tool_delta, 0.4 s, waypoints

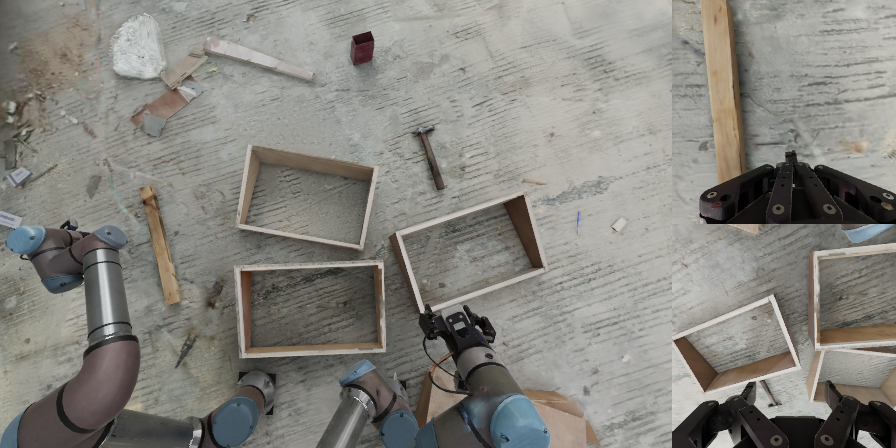R 266 714 -79, 2 88 47, -100 0 5, 88. L -821 1029 109, -2 100 6, -97 0 -26, 0. Camera 1120, 0 98 18, 100 0 0

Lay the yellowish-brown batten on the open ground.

L505472509500500500548
